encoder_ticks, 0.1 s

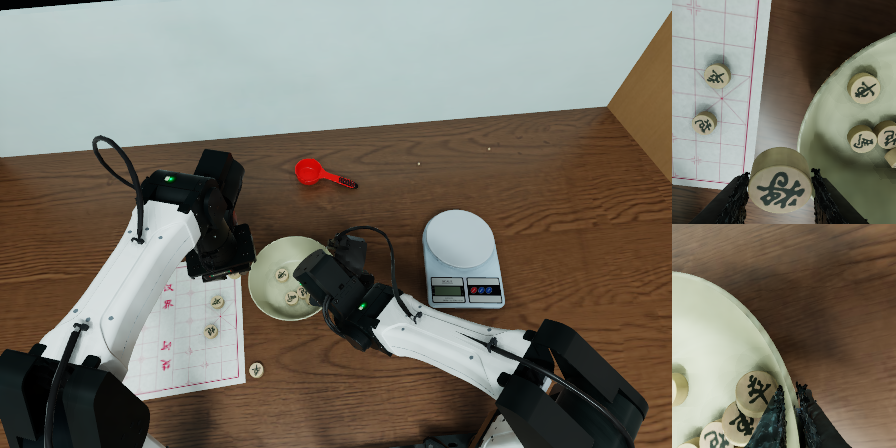R joints 46 92 50 -12 24 50, 322 -27 100, 66 9 -74, -14 -96 -24, 7. L joints -18 101 91 -77 0 -28, 321 148 170, 5 0 -100, 18 -98 0, 25. Camera 23 -15 813, 50 -3 -87, -10 -99 -2
2572,3095,2616,1908,2317,2616,7,1843,3196,3081,1174,2043,1732,25

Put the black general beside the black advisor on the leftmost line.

2572,3095,2616,1907,2317,2616,0,1896,3141,3016,1198,2050,1811,22
